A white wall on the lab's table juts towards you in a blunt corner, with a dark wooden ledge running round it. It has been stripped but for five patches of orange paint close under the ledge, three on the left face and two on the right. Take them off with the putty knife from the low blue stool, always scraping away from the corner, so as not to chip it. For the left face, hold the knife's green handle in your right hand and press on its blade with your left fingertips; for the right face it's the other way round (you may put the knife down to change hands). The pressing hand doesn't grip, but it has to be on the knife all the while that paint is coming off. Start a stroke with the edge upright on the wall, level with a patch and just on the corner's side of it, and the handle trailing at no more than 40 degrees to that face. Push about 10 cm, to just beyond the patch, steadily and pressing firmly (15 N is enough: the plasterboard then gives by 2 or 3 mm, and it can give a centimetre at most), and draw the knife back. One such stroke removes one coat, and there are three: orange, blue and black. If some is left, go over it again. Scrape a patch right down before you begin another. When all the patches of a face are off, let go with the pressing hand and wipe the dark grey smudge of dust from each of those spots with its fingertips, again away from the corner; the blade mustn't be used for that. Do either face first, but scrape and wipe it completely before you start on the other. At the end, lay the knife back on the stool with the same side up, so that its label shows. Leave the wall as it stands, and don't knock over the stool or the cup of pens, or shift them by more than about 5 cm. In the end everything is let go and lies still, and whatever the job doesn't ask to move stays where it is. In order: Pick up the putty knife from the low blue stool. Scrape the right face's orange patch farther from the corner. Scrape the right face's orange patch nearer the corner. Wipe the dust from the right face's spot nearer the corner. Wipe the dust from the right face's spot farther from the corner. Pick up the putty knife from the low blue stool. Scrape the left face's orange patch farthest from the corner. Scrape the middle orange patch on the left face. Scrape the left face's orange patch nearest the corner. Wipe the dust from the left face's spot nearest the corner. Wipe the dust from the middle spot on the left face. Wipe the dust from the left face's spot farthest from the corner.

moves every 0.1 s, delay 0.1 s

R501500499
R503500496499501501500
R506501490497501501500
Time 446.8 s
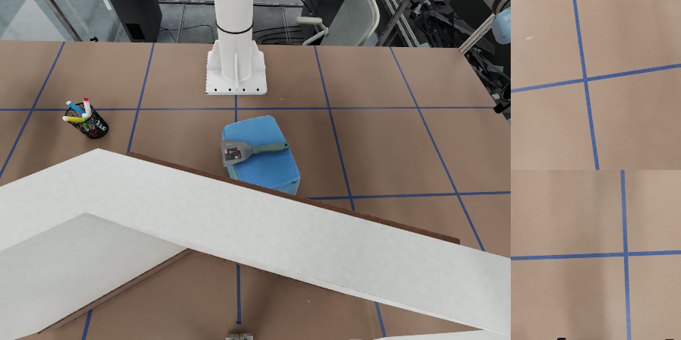C565 R304615320507599490400507498088 L683608349504599489401505510088

R511501483495502502500
R517501476493503502500
R523502469491504502500
R530501463489505501500
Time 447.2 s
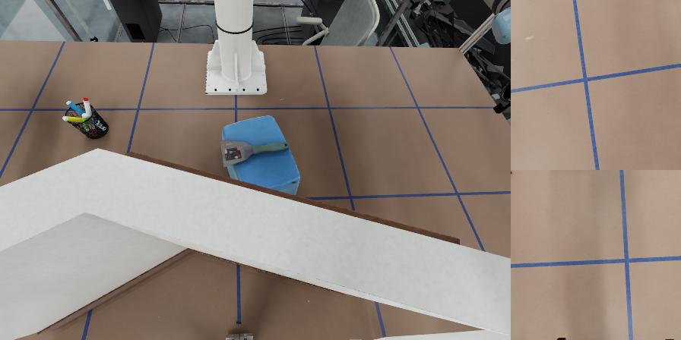C565 R307616317506599486400506499088 L683608349504599489401505510088

R538501458487506500500
R546499453485507499500
R554498450483508497500
R563496448481509494500
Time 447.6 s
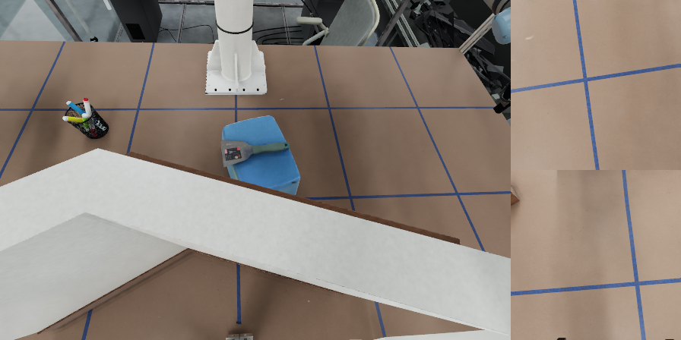C565 R315616307504597476400505503088 L683608349504599489401505510088

R572494448479509490500
R580491450478510486500
R588488453478510482500
R595484457478509478500
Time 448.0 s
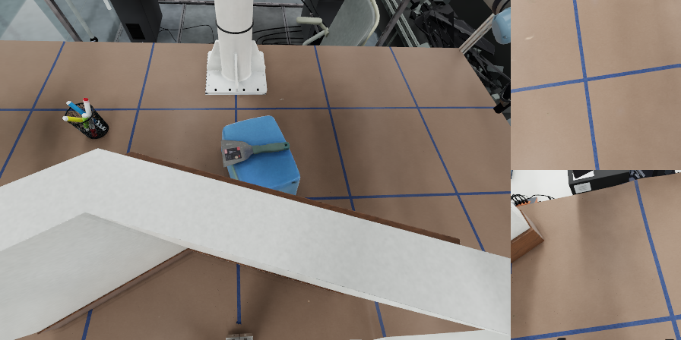C565 R331615295508591460401513510088 L683608349504599489401505510088

R601481463479509474500
R605478470481508470500
R607475478483508466500
R607472486485507463500
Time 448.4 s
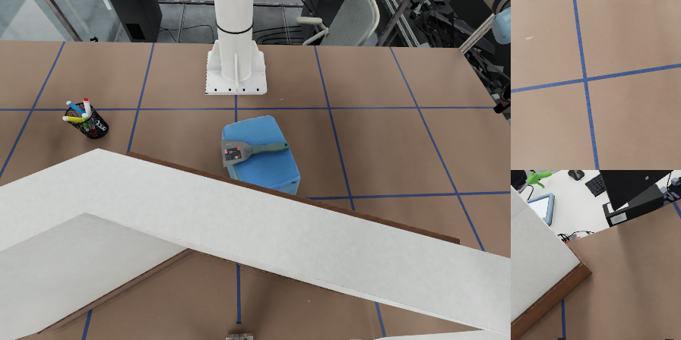C565 R354611285521580443407534513088 L683608349504599489401505510088

R606469493488505461500
R602467501490504460500
R597466507493503459500
R590466513495501459500
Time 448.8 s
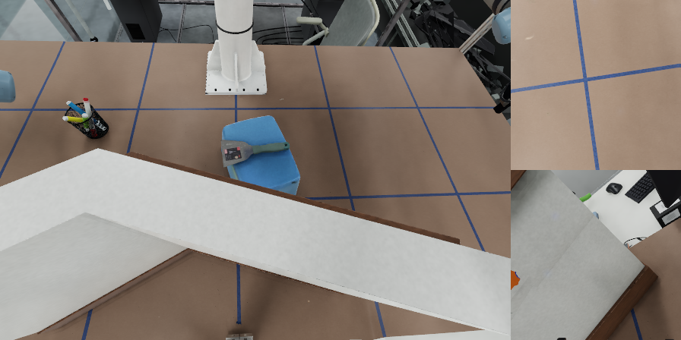C565 R379604283540563433423562512088 L683608349504599489401505510088

R582466517498500460500
R573467520500499462500
R564469522501498465500
R554472522502498469500
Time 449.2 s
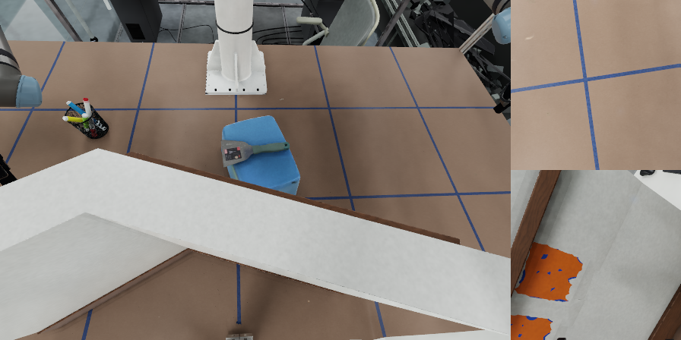C565 R399596286558545432447584510088 L683608349504599489401505510088

R545476520503498473500
R535481517503498478500
R525486512502498484500
R516491508502498490500
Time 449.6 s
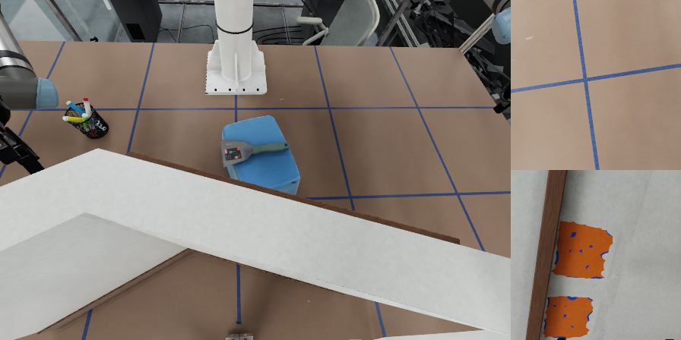C565 R410590291568531433468594512088 L683608349504599489401505510088

R509495505501499494500
R505498502500499497500
R503499501
R502500501
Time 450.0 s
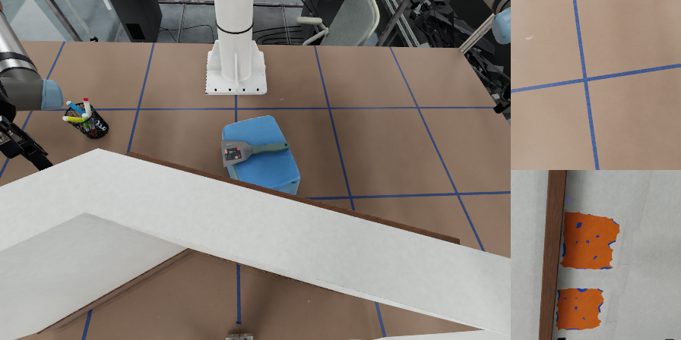C565 R413588293570527434474596512088 L683608349504599489401505510088

L499500498
L495502492499503500500
L488504483497506500500
L479507472495510500500
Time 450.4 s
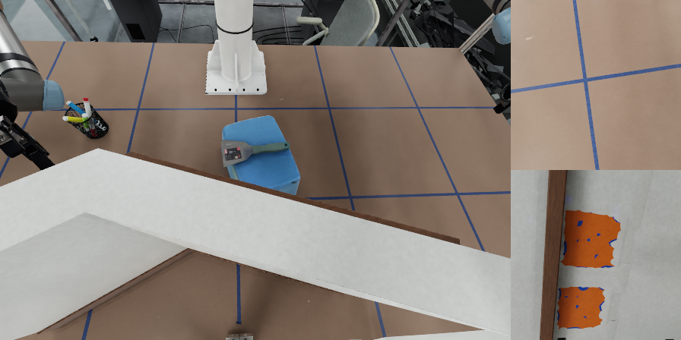C565 R413588293571527434475596512088 L683608349504599489401505510088

L468510461493513501500
L456513451491517501500
L443516443489521502500
L430518437487524503500
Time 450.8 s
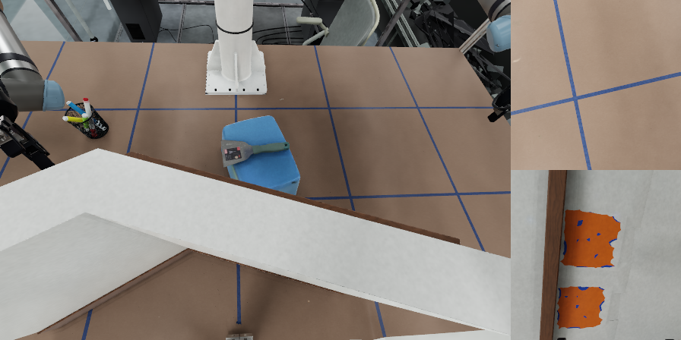C565 R414588293571527434475596512088 L676610340502599483402506520088

L416520434485527505500
L402521435483529507500
L388522438482531509500
L410517454486524508500
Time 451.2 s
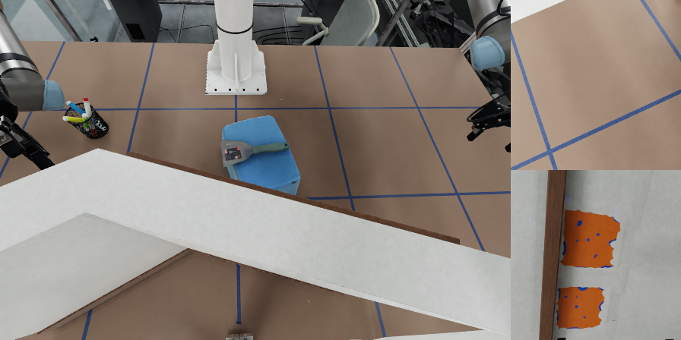C565 R413588293571527434474596512088 L658615325494596472408506540088

L401516460486525510500
L391516467486527512500
L374516472484530515500
L397513481488524512500
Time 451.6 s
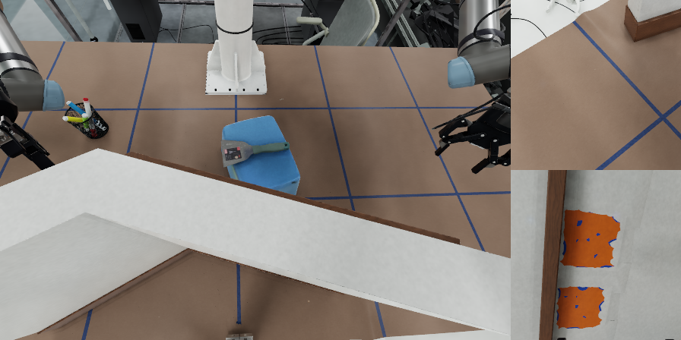C565 R413588293571527434474596512088 L633619314480591463419506558088

L388511488487525515500
L381510497487526517500
L369508506486528520500
L395506508489523517500
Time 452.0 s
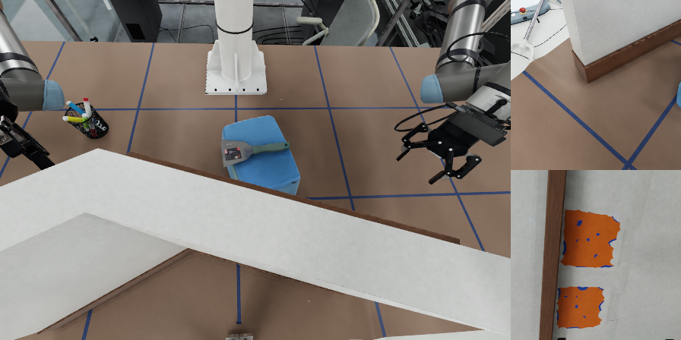C565 R413588293571527434474596512088 L606622309460582459433504574088

L391503517490523518500
L391501526490524520500
L386499535490525522500
L384496543491526525500
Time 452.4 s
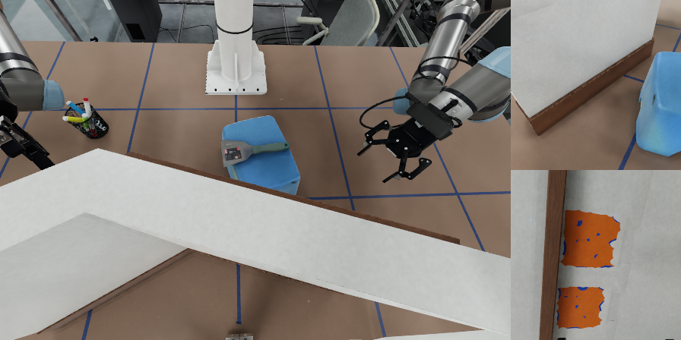C565 R413588293571527434474596512088 L579623313441571462449503586088

L390494550492525525500
L400492553493523525500
L412490553494521523500
L425490550495518521500
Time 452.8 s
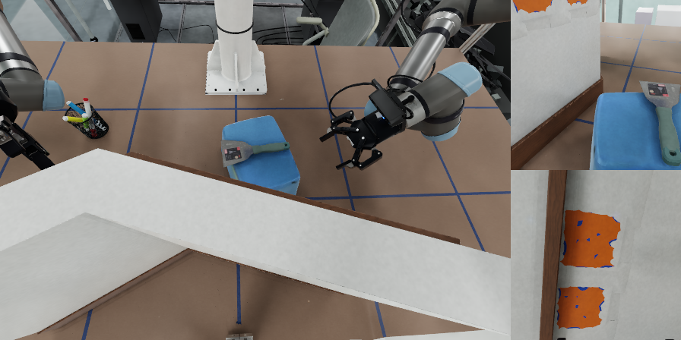C565 R413588293571527434474596512088 L552622323421554472467501595088

L439490545496515518500
L453492537498512515500
L467494528499509511500
L479496518499506507500
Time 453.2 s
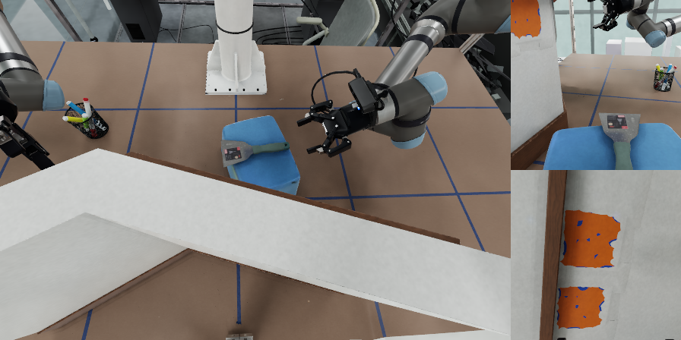C565 R413588293571527434474596512088 L538620333411542481479500598088

L488498511500504504500
L494499506
L497500503
L498500502
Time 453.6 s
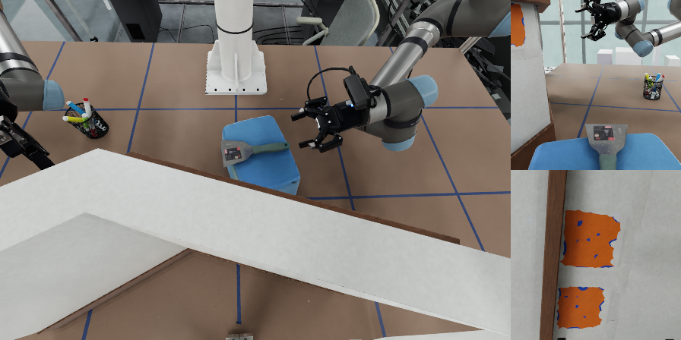C565 R413588293571527434474596512088 L533619337408536485484500599088

L498500501
hold
hold
hold
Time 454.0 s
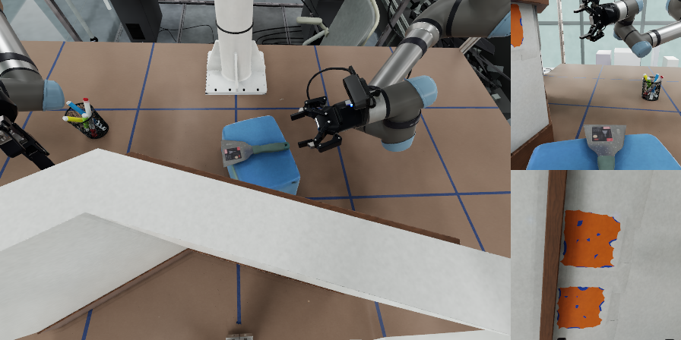C565 R413588293571527434474596512088 L532618337408536486485500599088

hold
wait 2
R500500500501500500460 L498505500499499500481
R500500500501500500460 L494510500499499500481
R500500500501500500460 L491515499499499500481
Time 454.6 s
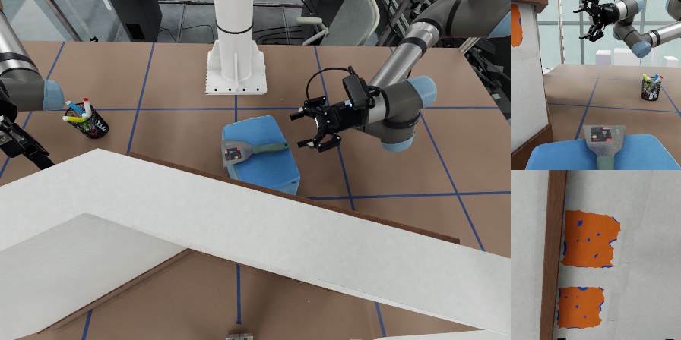C565 R413588293571527434474596512088 L532619337408536486485500599088

L489519499
R500499500500500500460 L489518499500499500494
R501499500500500500460 L489519499500500500485
R500499500499500500460 L490519499500500500485
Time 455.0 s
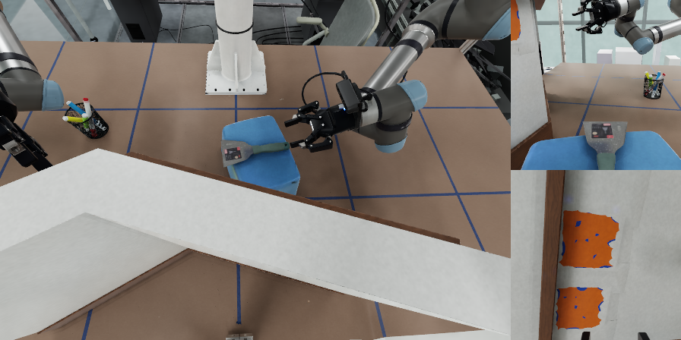C565 R413588293570528435474596513048 L530623337408536485484500599068

R500499500499500500460 L490519500500500500485
R500500500499500500466 L491518500
R500500500500500500482 L491517500
R500500500500500500492 L492515500
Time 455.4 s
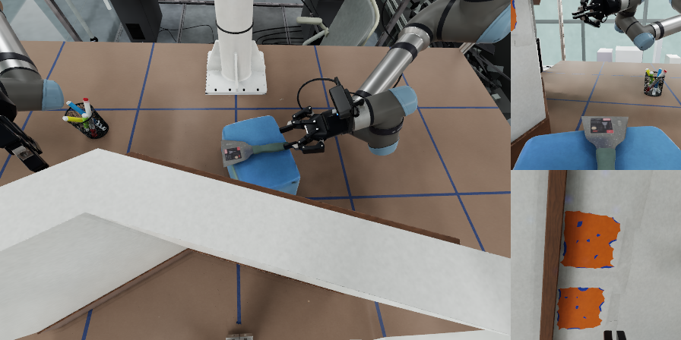C565 R413588293570527434474596512008 L527627337408536485484500599054

R501501500500500500493 L494514499
L496513499
L498512499
L499511500
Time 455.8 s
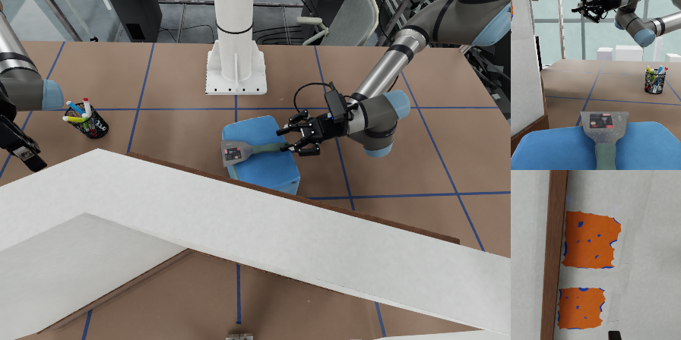C565 R413588293570527434474596512000 L526631337408536485484500599054

L499510500
L499509500
L499509500
L499508500
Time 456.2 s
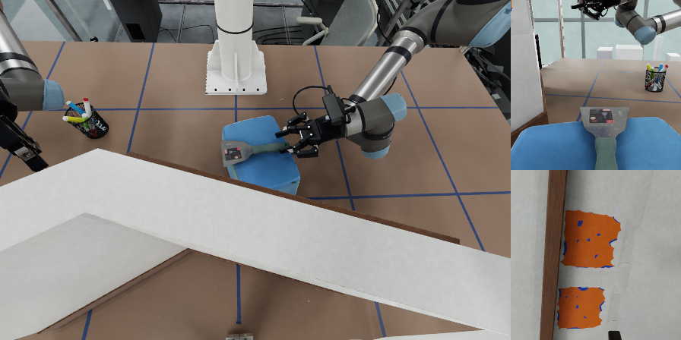C565 R414588293570527434474596512000 L526633337408536485484500599054

L499507500
L499506500
L500505500
L500505500
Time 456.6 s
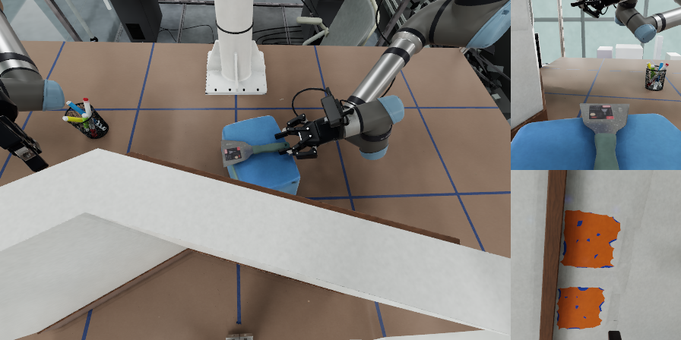C565 R414588293570527434474596512000 L525635337408536485484500599054

L500505500
L500504500
L500504500
L500504499
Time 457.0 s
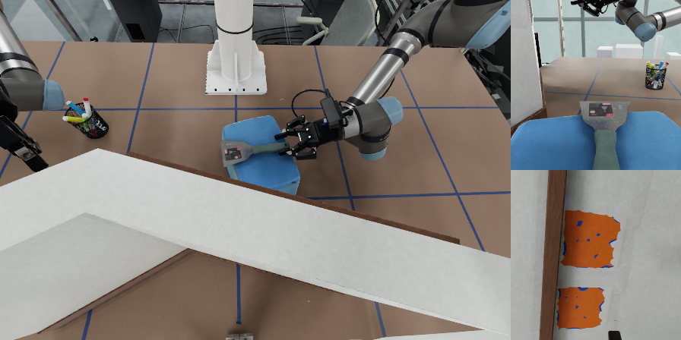C565 R414588293570527434474596512000 L525636337408536485484500599054

L500503499
L500503499
L500503500
L500504500
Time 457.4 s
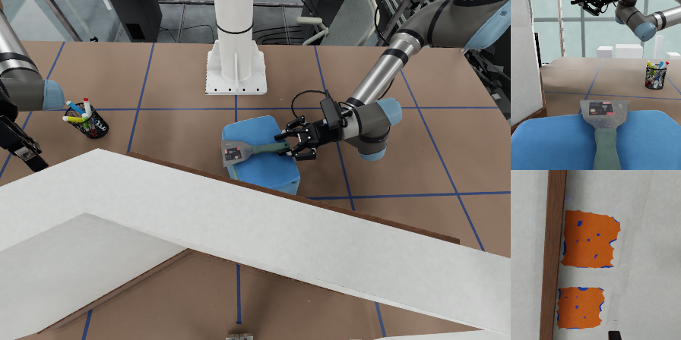C565 R414588293570527434474596512000 L525637337408536485484500599054

L500505500
L500506500
L500506500
L501506501
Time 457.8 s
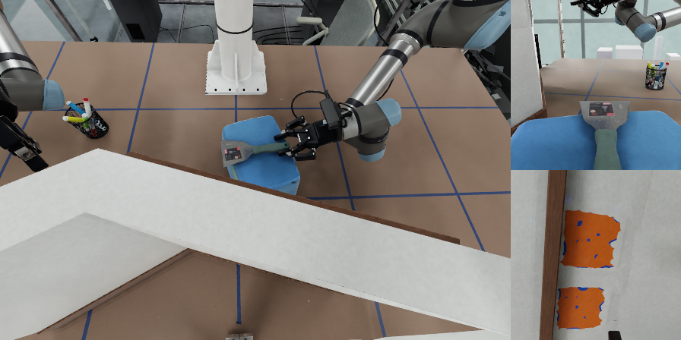C565 R414588293570527434474596512000 L525637337408535485484500599054

L501506501
L502506501
L502506501
L502506501
L502506501
L502506501
L502506501
L502502501
L502499501
L502499501501499499460
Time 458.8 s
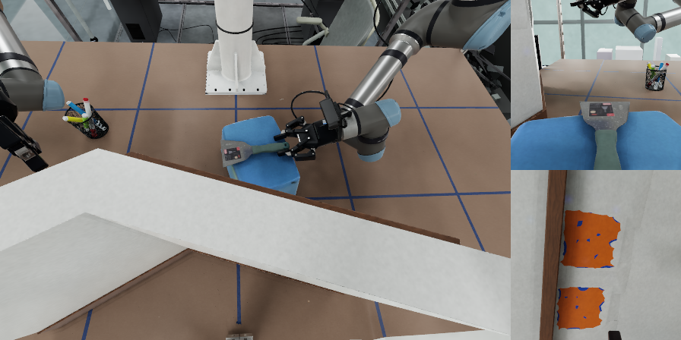C565 R414588293570527434474596512000 L525637337407535485484500599054

L502499501501499499460
L502499500500499499460
hold
L501500500500500500460
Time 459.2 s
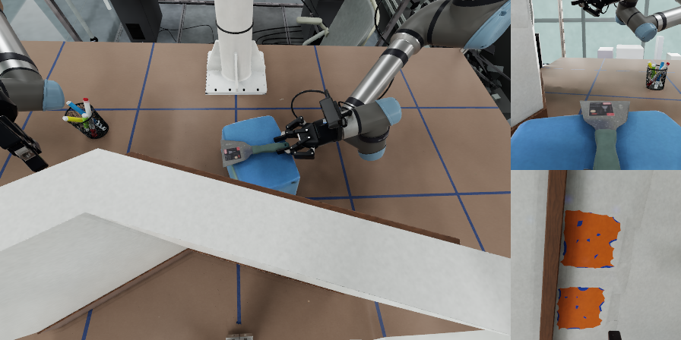C565 R414588293570527434474596512000 L525637337408536484483500599034

L501501500500500500473
L501501500500500500473
L501501500500500500473
hold
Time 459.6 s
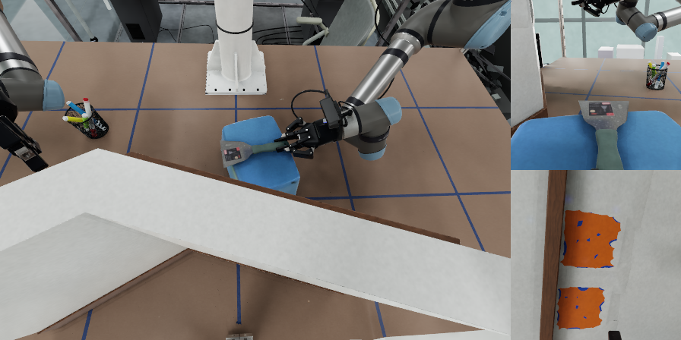C565 R414588293570527434474596512000 L525637337408536484483500599026

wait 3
L494488497497499498490
L487475495494498496490
L482472493491497494490
L480472492490496494490
L480477492489496494490
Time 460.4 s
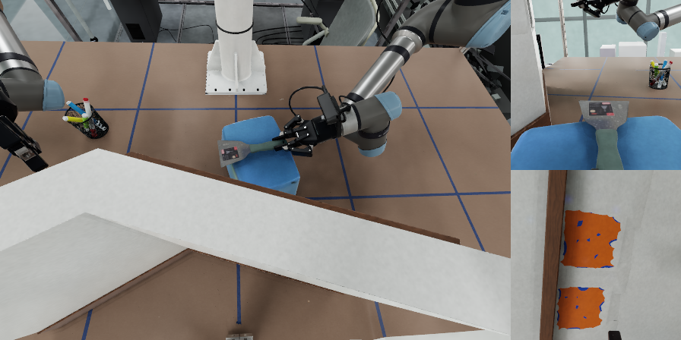C565 R414588293570527434474596512000 L523633336409538482482504598026

L479482492489496494490
L479485492489496494490
L484489494492497495490
L484489494492497495490
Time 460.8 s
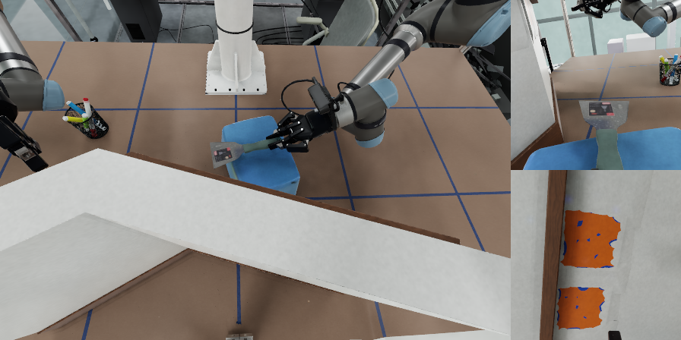C565 R414588293570527434474596512000 L518628334412540475479514597026

L484489494492497495490
L483489494491497495490
L481488493490497494490
L480487493489497494490
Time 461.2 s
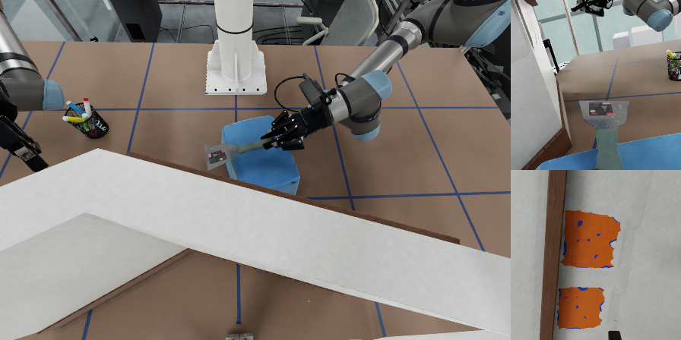C565 R414588293570527434474596512000 L514626333414542470477521595026

L480487493489497494490
L479486492489496494490
L479486492489496494490
L479486492489496494490
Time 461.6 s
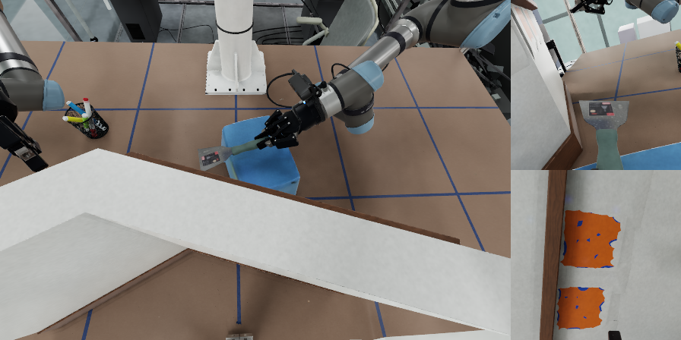C565 R414588293570527434474596512000 L510624331418544464476531592026

L479486492489496494490
L478486492489497494490
L478485492489497494490
L478485492489497494490
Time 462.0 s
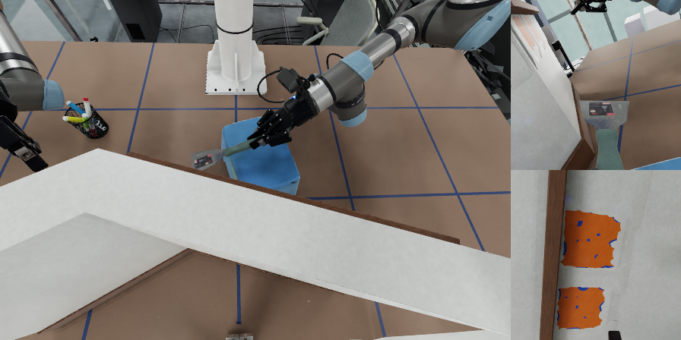C565 R414588293570527434474596512000 L506621329421544458475539589026

L478485492489496494490
L479485493489496494490
L483488495492497496490
L484488495492497496490
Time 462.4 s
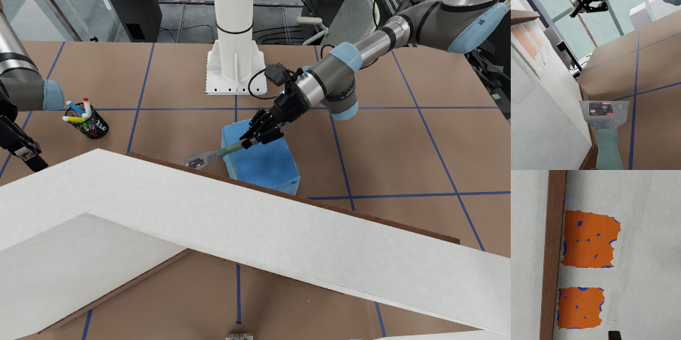C565 R414588293570527434474596512000 L500618327425545451475549583026

L483488494492497496490
L482487493491497495490
L480486493490497495490
L479486493490497494490
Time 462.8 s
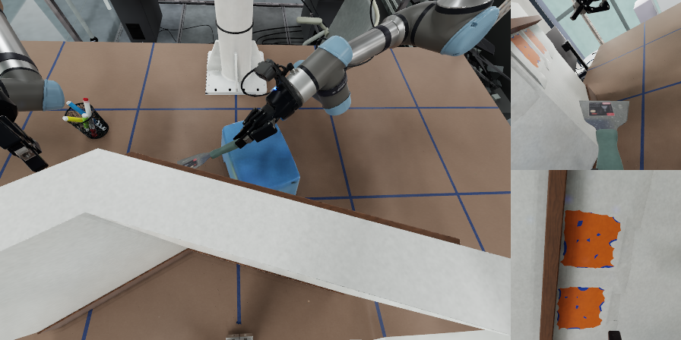C565 R414588293570527434474596512000 L496616325428544446475556579026

L484489494492497496490
L483488494492497495490
L483488494491497495490
L482487493491497495490
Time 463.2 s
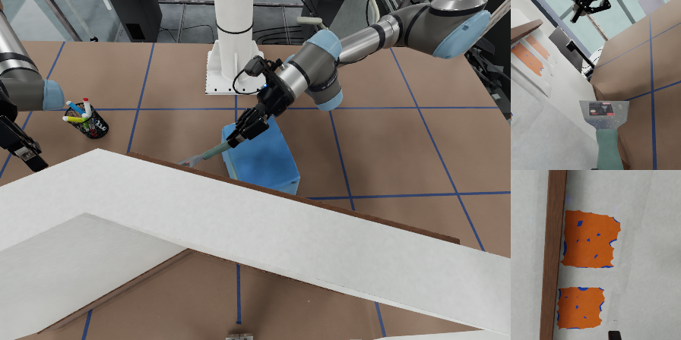C565 R414588293570527434474596512000 L492613324431543441476562574026

L480486493490497495490
L479485493489497495490
L479485493489497494490
L479486492489496494490
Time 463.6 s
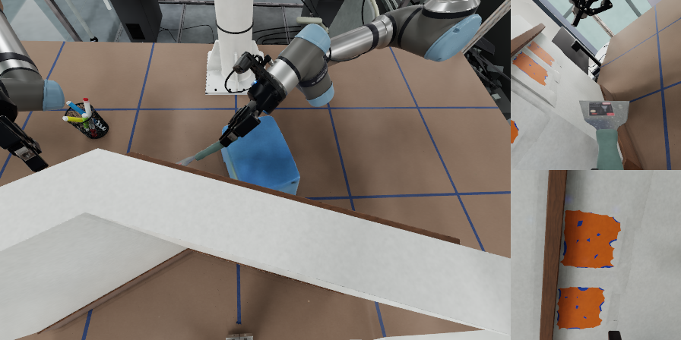C565 R414588293570527434474596512000 L489611322434541437477568569026

L479487492489496494490
L479487492489496494490
L479487492489496494490
L484489494492497495490
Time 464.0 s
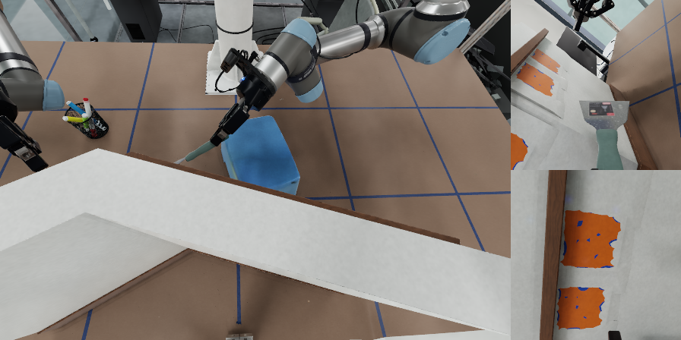C565 R414588293570527434474596512000 L483607320439538431478576561026

L484489494492497495490
L484489494492497495490
L482488493491497495490
L481487493490497494490
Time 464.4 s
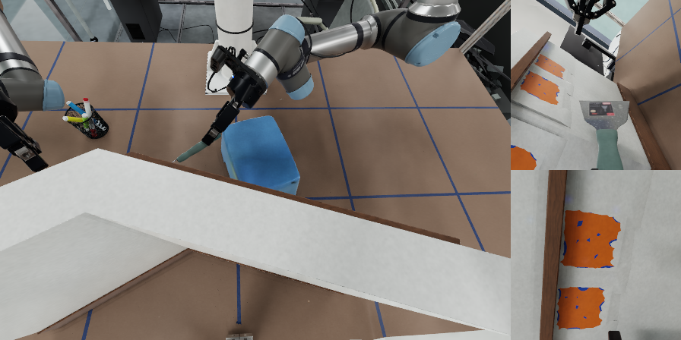C565 R414588293570527434474596512000 L479605319442536427480581555026

L480487492490496494490
L480487492490496494490
L479487492490496494490
L479486492489496494490
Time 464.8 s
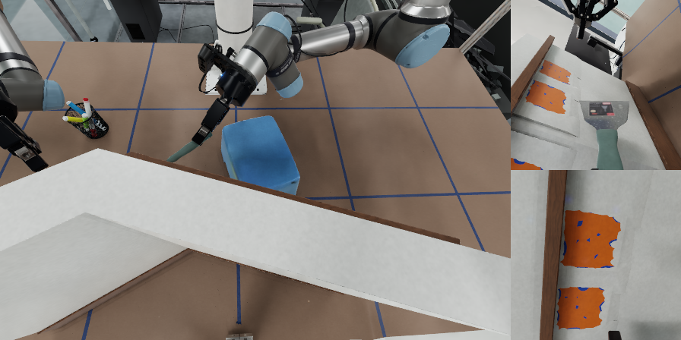C565 R414588293570527434474596512000 L475602317446532422483586548026

L479486492489496494490
L479486493489496494490
L484488494492497496490
L484488495492497496490
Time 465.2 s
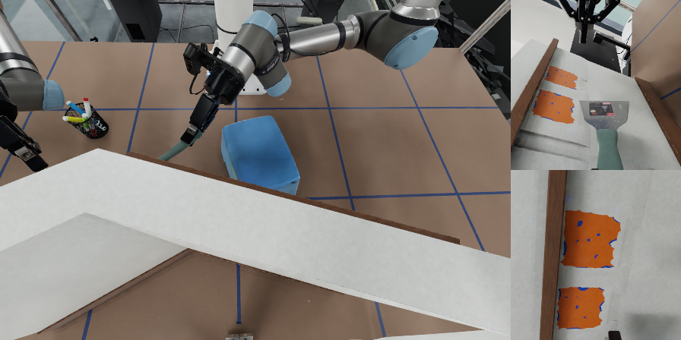C565 R414588293570527434474596512000 L470599315450528418486591539026

L483488494492497495490
L482487494491497495490
L480487493490497494490
L480486493489497494490
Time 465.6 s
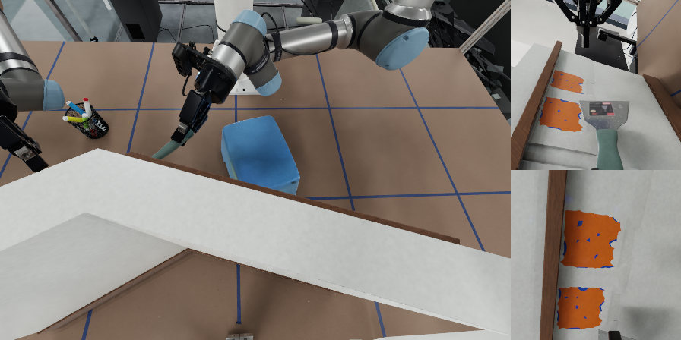C565 R414588293570527434474596512000 L466597314453524415489594533026

L479486493489497494490
L480486493489496494490
L481486493490496495490
L482487493491497495490
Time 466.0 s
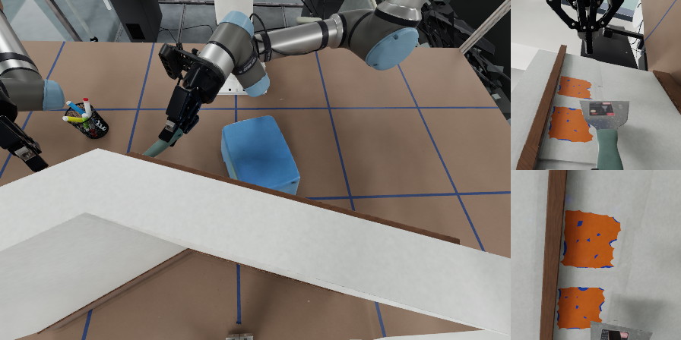C565 R414588293570527434474596512000 L461594312457519412494597524026

L483488494492497496490
L484489494492497496490
L487490496494498497490
L488491496494498497490
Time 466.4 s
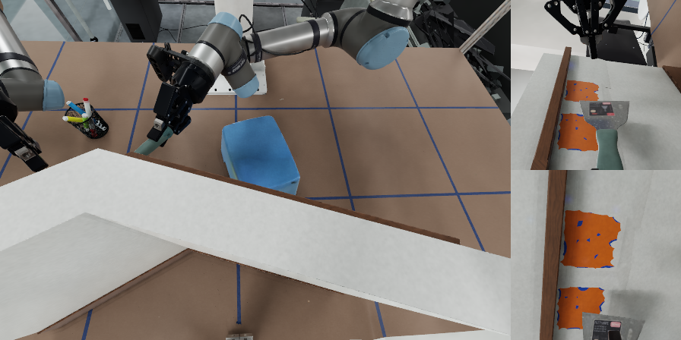C565 R414588293570527434474596512000 L457591310460514410497598517026

L489492497495498497490
L490492497495498497490
L491493497495498498490
L491493497495499498490
